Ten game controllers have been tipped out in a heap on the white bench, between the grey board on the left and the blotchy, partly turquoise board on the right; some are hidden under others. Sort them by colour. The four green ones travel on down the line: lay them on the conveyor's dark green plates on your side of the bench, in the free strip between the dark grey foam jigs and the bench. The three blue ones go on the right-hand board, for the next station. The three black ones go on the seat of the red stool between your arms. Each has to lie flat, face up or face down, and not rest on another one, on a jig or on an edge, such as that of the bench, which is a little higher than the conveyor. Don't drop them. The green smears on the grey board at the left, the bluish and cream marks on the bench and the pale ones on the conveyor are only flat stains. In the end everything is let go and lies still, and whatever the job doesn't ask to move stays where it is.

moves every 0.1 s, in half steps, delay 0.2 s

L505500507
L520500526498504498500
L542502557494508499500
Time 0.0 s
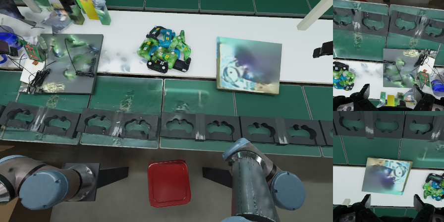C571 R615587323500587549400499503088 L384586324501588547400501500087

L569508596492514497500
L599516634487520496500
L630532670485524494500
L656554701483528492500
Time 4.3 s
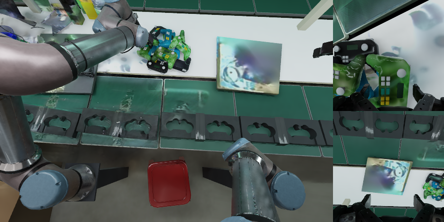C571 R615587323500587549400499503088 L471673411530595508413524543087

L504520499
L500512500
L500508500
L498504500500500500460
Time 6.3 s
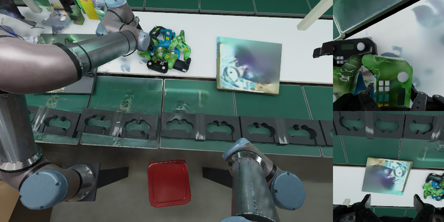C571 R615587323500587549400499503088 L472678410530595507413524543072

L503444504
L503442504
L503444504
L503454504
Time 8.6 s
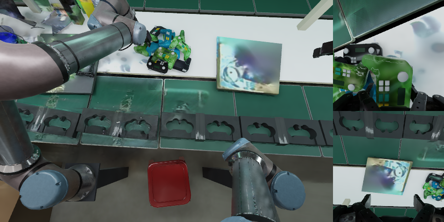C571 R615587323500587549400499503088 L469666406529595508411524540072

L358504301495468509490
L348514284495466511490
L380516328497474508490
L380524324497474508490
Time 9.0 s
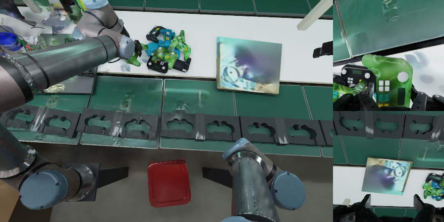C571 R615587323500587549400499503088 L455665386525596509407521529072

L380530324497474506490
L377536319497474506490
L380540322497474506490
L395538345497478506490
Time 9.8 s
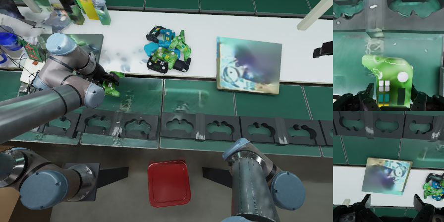C571 R615587323500587549400499503088 L428671346517598511402516509072

L490506487
L495502493
L496502497
hold
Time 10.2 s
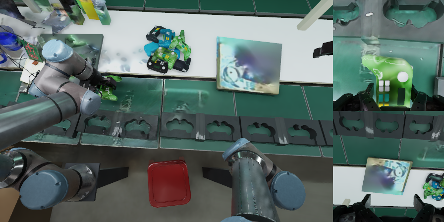C571 R615587323500587549400499503088 L425672342516598511401516507072

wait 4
R499500504
R498498514496496501500
R494496531492490501500
R489494556488482502500
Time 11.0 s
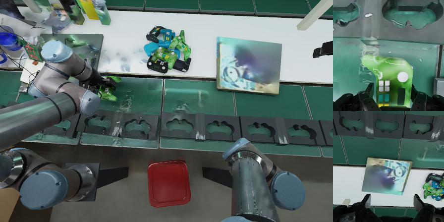C571 R615587323500587549400499502088 L424672341516598511401516506072

R479494582482474500500
R464502612476466499500
R448512640471460498500
R424528670467454496500
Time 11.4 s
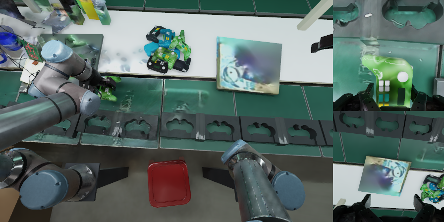C571 R614586329497589545400498496088 L424673341516598510401516507072

R395550694465450493500
R359574712462446489500
R379566667472456490500
R345588672472454486500
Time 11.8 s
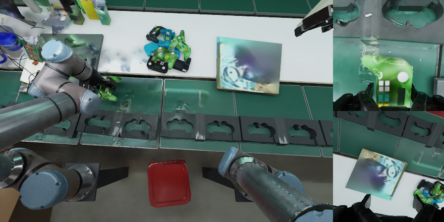C571 R606589348491594532402498478088 L424673341516598511401516507072

R309612673472452484500
R340594634478462487500
R299622640476456483500
R345594597482468486500
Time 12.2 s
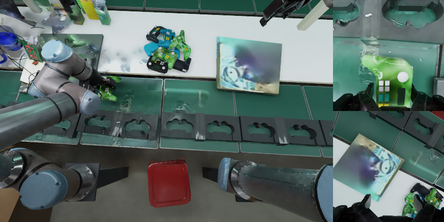C571 R588599369491598518409499460088 L424672341516598511401516507072

R302624601482462482500
R260652594481456478500
R298628573485464482500
R264652564485460480500
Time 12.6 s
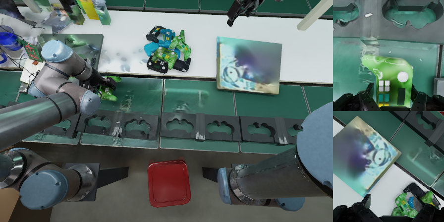C571 R567612384495600508416501445088 L424672341516598511401516506072

R324614540488470485500
R296636529487466481500
R276652516489464479500
R319626508492470483500
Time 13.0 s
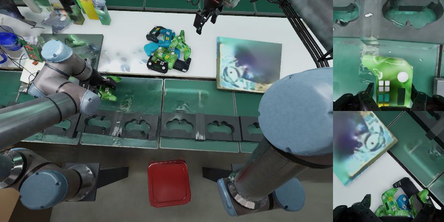C571 R541628392502600502426503433088 L424672341516598511401516506072

R310634497492470483500
R321630486494472485500
R336620481494474485500
R368598479496480488500
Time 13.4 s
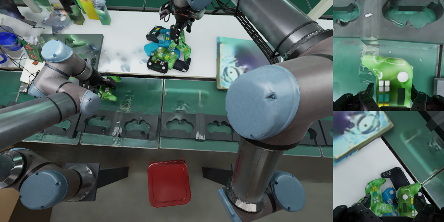C571 R518644393510600498436505423088 L425672341516598511401516507072

R411568484497486492500
R446542489497492494500
R471522496
R486512498
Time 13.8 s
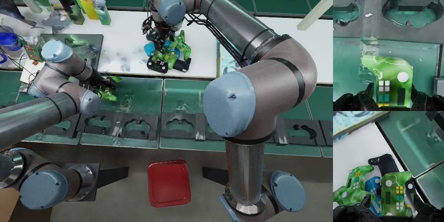C571 R501656391515599498443507418088 L425672341516598511401516507072

R494506499
R498504500
hold
hold
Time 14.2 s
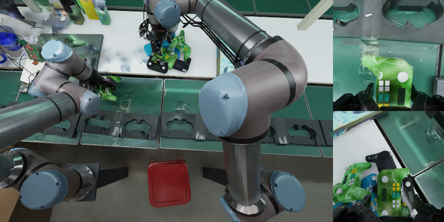C571 R499658391516599497445507417088 L425672341516598511401516507072

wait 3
R500508500 L502512502
R502520502502500500500 L504524501
R502530502504500497500 L506536503502500500490
R502538502 L506544503
R502536502 L504540503
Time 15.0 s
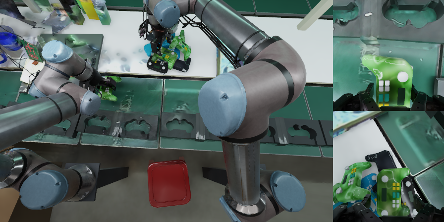C571 R498659391516599497445507417088 L425673342516598511401516507072

R502536500 L504542503
R502538500504500497500 L504544503
R502542500 L504548503502500502490
R502538500 L503542504
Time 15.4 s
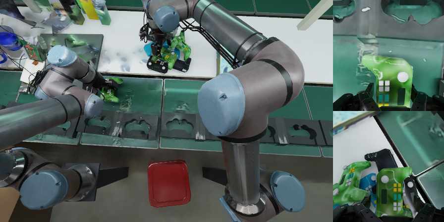C571 R499663391517598499445509417088 L425678342517598512401516507072

R504540499 L502544502
R506542499 L500544502
R506538499 L500538500
R506528499 L500528500
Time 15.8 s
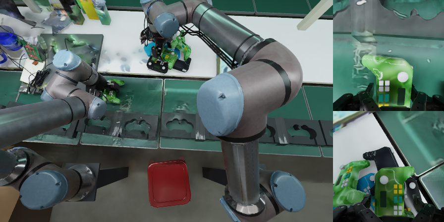C571 R499668391518598500445510417088 L426683343516598512401515507072

R504518499 L500520500
R504510499 L500512500
R502506500 L500508500
R502504500500500500460 L500504500500498500515
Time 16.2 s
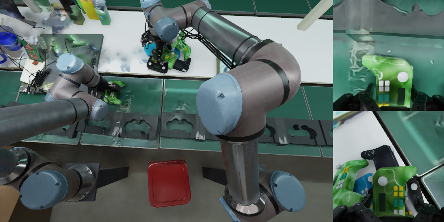C571 R499671391518598500445510417088 L426687343516598513401515507072

R502502500500500500460 L500504500500500500515
R500500500500500500460 L500502500500500500515
L500502500500500500515
R500498500500500500460 L500500500500500500515
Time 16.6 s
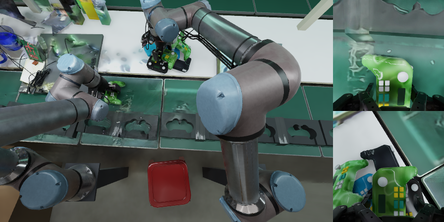C571 R500672391518598500445510417084 L426687343516598513401515507072

R500498500500500500460
R500498500500500500460
R500498500500500500460
hold
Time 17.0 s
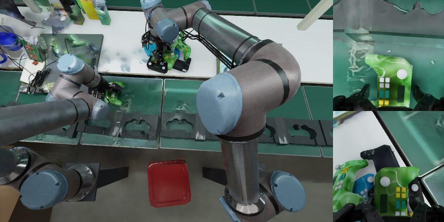C571 R500672391518598500445510417072 L426687343516598513401515507087

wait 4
R498488502 L498488498
R498480502 L498476498
R500470500 L496464497
R500464500 L496458497
R500460500 L496452499
R500462500 L494454499
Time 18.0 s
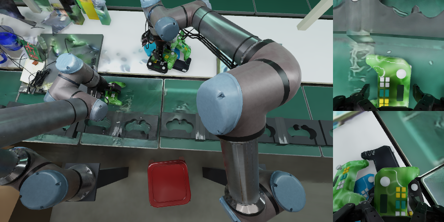C571 R500670391518598500445510417072 L426685342516598513401515507087

R500460500 L496454499
R500460500 L496452501
R500458500 L496452501
R500458500 L496450501
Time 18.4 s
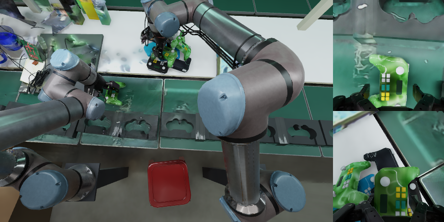C571 R500666391518598500445510417072 L425680342516598513401515507087

R500458500 L498450500
R500460500 L498454500
R500470500 L498464500
R500480500 L498476502
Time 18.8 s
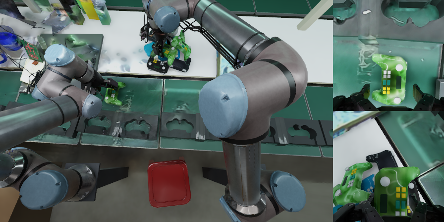C571 R500661391518598500445510417072 L425674341516598513401515507087

R500488500 L498486502
R500492500 L500492502
R500496500 L500496502
hold
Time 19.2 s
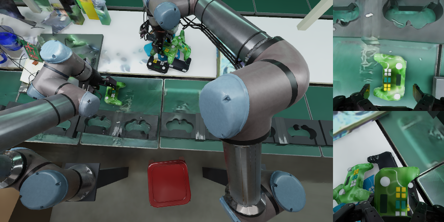C571 R500658391518598500445510417072 L425671341516598513401515507087

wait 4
R502504498
R509506489501510504490
R519510475501522508490
R530514456504536512490
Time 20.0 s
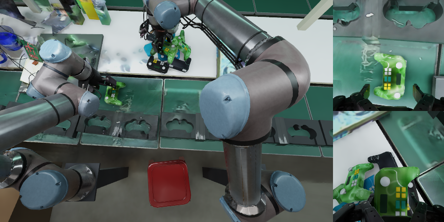C571 R500658391518598500445510417072 L425670342516598513401515507087

R542520436504550516490
R551526415503564520490
R560532393503574522490
R566538374501582524490
